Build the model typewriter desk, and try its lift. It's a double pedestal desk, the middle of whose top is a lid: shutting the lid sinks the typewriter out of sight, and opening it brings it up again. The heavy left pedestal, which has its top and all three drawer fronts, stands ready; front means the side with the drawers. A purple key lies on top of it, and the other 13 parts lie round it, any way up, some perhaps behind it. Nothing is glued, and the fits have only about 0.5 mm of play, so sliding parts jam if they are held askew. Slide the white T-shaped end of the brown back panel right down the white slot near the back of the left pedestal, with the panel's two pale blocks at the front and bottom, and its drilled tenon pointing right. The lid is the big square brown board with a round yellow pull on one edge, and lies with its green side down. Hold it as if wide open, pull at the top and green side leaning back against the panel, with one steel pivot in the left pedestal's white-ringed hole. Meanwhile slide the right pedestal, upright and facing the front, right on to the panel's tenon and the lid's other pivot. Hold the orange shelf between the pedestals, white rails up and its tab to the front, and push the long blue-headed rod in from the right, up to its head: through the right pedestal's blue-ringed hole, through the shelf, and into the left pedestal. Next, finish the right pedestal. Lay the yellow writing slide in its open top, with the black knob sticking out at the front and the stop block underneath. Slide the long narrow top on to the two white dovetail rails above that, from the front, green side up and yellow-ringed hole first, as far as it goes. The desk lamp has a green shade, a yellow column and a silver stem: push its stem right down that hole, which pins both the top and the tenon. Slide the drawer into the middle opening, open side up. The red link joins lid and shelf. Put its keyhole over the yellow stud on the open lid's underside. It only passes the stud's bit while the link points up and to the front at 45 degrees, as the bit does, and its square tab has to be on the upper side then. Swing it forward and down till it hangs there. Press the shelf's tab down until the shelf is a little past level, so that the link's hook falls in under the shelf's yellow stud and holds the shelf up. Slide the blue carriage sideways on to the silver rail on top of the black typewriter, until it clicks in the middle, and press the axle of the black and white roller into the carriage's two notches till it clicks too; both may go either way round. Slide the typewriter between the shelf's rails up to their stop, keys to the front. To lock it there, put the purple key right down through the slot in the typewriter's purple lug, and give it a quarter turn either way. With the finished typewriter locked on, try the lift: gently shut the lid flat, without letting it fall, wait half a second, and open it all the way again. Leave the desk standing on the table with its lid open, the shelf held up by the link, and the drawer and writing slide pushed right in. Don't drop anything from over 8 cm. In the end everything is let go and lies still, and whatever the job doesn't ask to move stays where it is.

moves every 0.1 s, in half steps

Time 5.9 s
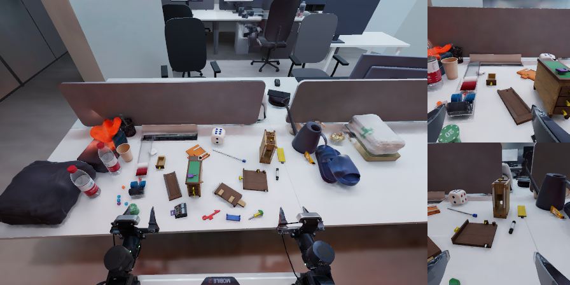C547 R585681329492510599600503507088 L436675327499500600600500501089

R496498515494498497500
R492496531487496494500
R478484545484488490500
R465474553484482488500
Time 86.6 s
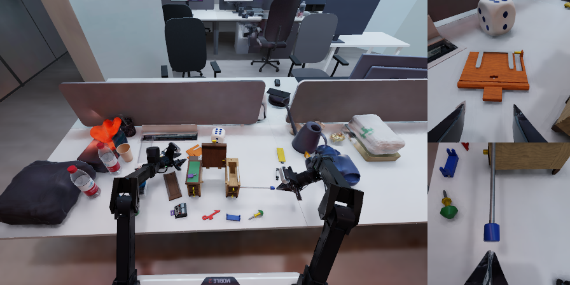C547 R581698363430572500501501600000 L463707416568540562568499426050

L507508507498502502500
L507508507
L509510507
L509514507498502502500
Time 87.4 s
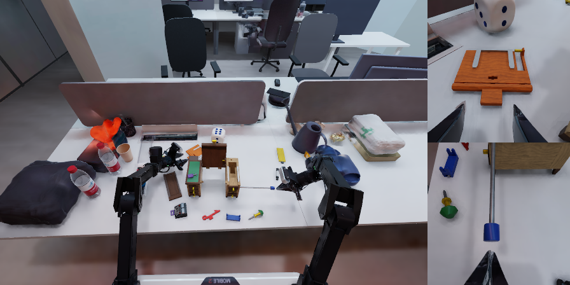C547 R581698363430572500501501600000 L465709418568541560566499425050

hold
L510512511500504502500
L516522516
L516524510
L514520510498504500500
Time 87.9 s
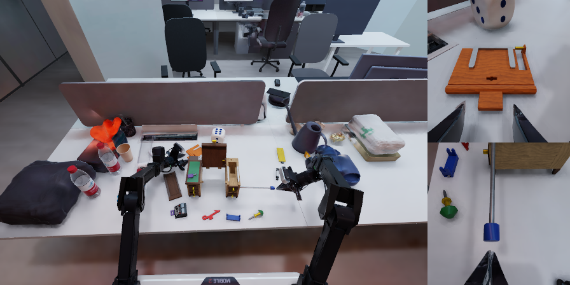C547 R581698363430572500501501600000 L467713420569542559565499424050

L512514513
L512514511
L511514507
L509510507
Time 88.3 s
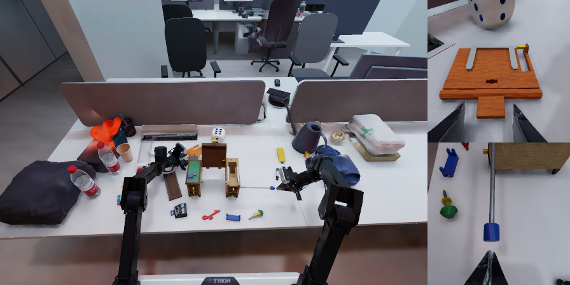C547 R581698363430572500501501600000 L469715422570542558564500423050

L507510507
L509510509
L509510507
L505504503
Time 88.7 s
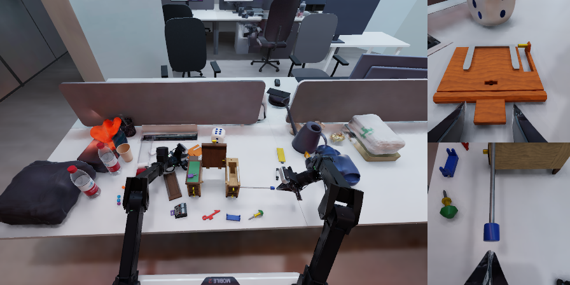C547 R581698363430572500501501600000 L470717423570542558564500423050

hold
L498498502
hold
hold
hold
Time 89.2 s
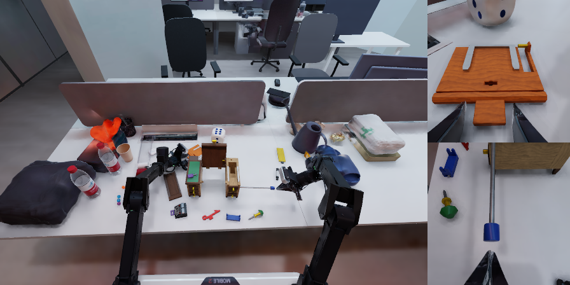C547 R581698363430572500501501600000 L471718423570542558564500423050

hold
L498500502500502500465
L498500502500502500465
L500500498500502500478
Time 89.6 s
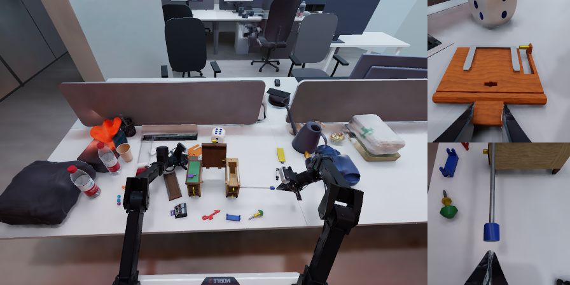C547 R581698363430572500501501600000 L470717424570542558564500423030

L501502496500502500486
L502502498500502500486
L502500498500500500486
L495486491
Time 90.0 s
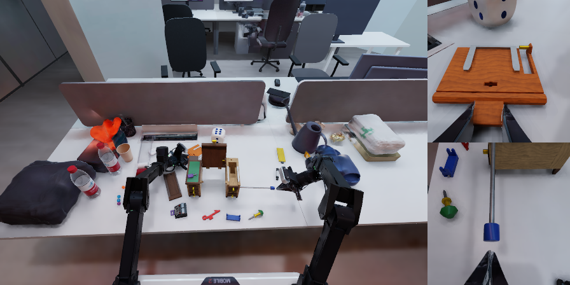C547 R581698363430572500501501600000 L470717423570542558564500423030

L486470484498500502490
L471450478498498502490
L460434475498496500490
L453422468492484499490
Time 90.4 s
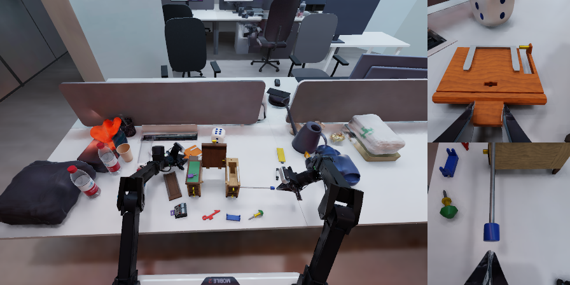C547 R581698363430572500501501600000 L465711418568545557566497425030

L450420460486474498490
L449422454480466499490
L455424450478464499490
L452426442477462497490
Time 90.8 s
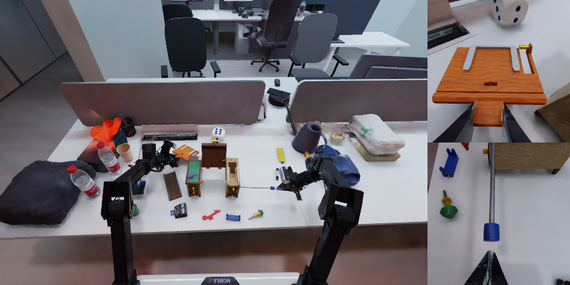C547 R581698363430572500501501600000 L456698409556554563579488440030

L451428438477462497490
L455428434477462497490
L458430429478460499490
L461430423478460499490
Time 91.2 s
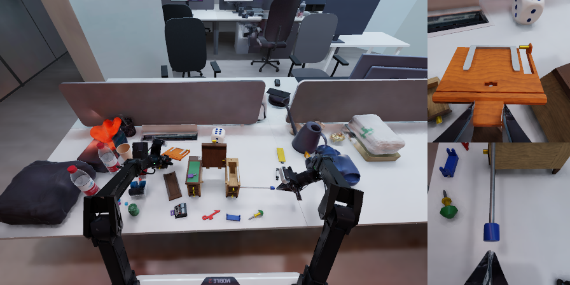C547 R581698363430572500501501600000 L448685396541563565590480462030

L463430418478460499490
L468432412478460499490
L471432405478460499490
L482434399478462501490
